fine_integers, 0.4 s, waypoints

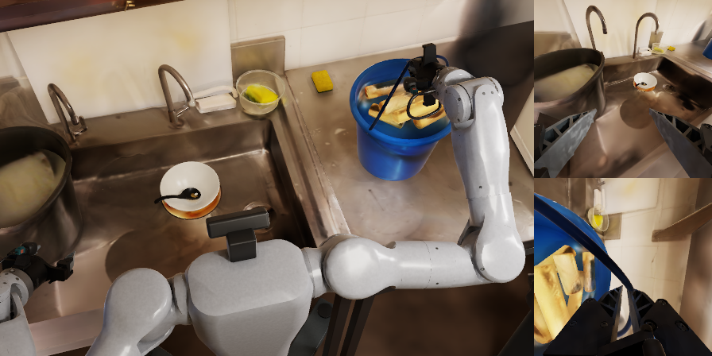R 451 -481 536, 90 12 -42, 42 4 91, 6. L 252 394 331, 74 -34 -59, -40 -92 2, 83. Camera -489 75 1566, 56 -13 -82, -22 -98 0
45078,-48083,53645,14494,16298,10541,561,25169,39384,33137,25769,-5270,13072,8260

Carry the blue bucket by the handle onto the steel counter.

45696,-54377,53645,15369,15099,9549,0,25169,39384,33136,25769,-5270,13072,8260
